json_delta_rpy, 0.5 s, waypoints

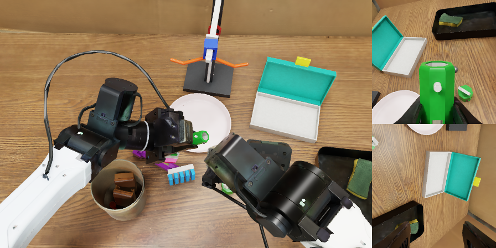R 231 -154 280, 64 -21 -74, 75 -5 66, 47. L 289 -21 226, 14 -88 -45, -98 -5 -21, 24. Camera -2 -2 867, 46 -1 -89, 1 -100 1

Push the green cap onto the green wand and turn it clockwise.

{"right": {"position": {"x": 11.0, "y": -5.0, "z": -64.1}, "rotation": {"roll": 22.6, "pitch": 16.5, "yaw": -39.4}, "grip": 0.60}, "left": {"position": {"x": 40.9, "y": 52.7, "z": -33.8}, "rotation": {"roll": 2.9, "pitch": -23.0, "yaw": 15.1}, "grip": 0.00}}
